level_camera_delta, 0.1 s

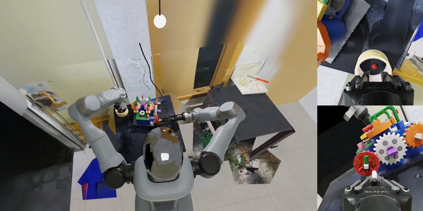R -2 1192 625, -97 22 -6, 6 50 87, 13. L -339 1181 729, -15 96 22, -82 0 -57, 29. Camera 1247, -2 84 54, 100 2 0

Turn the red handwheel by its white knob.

R499499481500500499487 L500500500500500500501
